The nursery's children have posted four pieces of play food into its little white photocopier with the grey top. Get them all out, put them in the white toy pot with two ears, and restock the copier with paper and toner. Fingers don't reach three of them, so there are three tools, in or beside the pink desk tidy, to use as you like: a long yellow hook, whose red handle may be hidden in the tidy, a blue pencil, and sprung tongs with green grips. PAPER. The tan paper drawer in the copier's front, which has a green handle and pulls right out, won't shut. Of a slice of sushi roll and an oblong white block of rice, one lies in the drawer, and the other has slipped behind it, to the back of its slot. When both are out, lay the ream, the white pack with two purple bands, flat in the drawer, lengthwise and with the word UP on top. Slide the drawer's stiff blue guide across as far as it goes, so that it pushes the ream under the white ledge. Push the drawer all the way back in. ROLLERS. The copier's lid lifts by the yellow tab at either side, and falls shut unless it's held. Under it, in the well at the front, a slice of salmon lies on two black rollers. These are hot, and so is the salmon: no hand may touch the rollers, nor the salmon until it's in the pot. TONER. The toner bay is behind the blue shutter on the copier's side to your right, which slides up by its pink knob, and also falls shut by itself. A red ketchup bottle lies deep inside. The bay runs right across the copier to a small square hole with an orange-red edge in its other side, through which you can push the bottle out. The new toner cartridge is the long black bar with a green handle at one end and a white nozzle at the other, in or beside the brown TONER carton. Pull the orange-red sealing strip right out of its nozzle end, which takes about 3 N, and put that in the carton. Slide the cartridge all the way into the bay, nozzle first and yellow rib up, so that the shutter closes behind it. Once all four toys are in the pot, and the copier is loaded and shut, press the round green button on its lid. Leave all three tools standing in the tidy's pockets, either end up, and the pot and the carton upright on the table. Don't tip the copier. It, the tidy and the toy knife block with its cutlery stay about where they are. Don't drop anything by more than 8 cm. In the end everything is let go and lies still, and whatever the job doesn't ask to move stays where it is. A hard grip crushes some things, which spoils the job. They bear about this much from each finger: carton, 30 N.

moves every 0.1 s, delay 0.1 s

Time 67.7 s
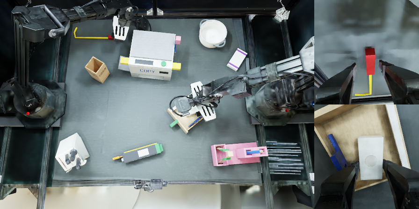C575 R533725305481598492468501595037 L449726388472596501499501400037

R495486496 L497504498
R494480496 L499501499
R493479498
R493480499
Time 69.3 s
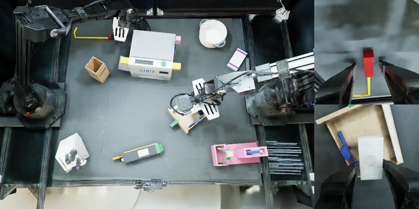C575 R534715305483598492468502595037 L448727388470595500500500400037

R494494500
R493494500
R495496500
R497498500
hold
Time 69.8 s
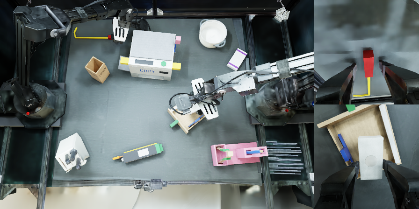C575 R533714305482598492468501595037 L448727388470595500500500400037

hold
hold
R504495513500503500490 L500500500500500500462
R509491527500506500490 L500501500500500500462
R513489538500508500490 L500500500500500500477
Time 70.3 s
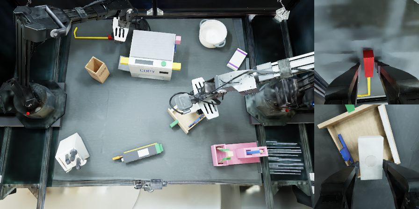C575 R533713306481598493469501595037 L448727388470595500500500400019

R512495528500506499490 L500501500500501500486
R514496527500506498490 L500500500500500500486
R516495529500505498490 L499500500500500500486
R518493538499508498490
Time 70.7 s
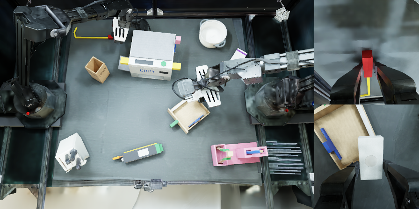C575 R535708317479598495476500597037 L448727388470595500500500400015

R515497527499506498490
R514498526499506498490
R515496529499506498490
R517494538499508499490
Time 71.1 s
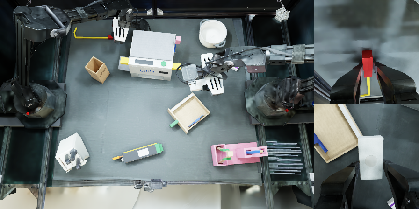C575 R539706327479598496483501599037 L448727388470595500500500400015

R518494540499509499490
R516494541499509500490
R515496539499509500490
R515498540499509500490
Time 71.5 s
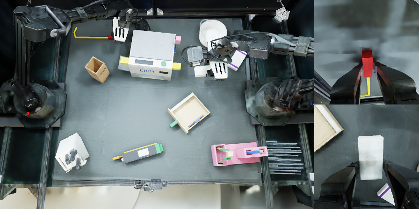C575 R544703341479598498493501600037 L448727388470595500500500400015

R515500540499508499490
R515502539499509499490
R515505539499509499490
R515507539498508499490
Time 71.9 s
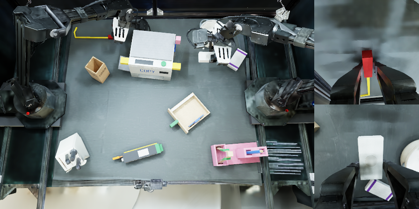C575 R548702355479598501503500600037 L448727388470595500500500400015

R516508540498508499490
R516509540498509499490 L499492500
R516509540498509499490 L500483500
R515510537498508500490 L500478500
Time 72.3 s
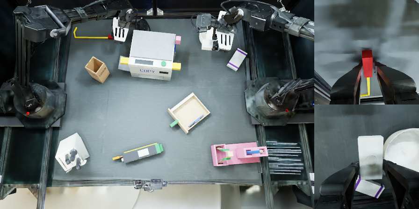C575 R552703369479598502512500599037 L447727387470595499500499400015

R510508526499505500490 L502478502
R509507521499505500490 L504479503
R507507519498504500490 L506480504
R509507519498504500490 L507480505501500497490
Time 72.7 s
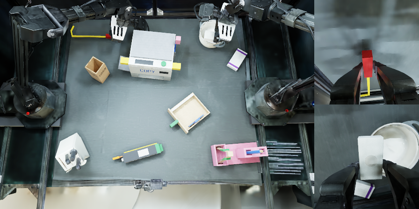C575 R555705378479598503519501598037 L446723386468595498500498400015

R508507517499504500490 L507481504501500497490
R507506513499503500490 L506483504
R506506510 L506484504502500498490
R505504509499502500490 L505485505502500498490
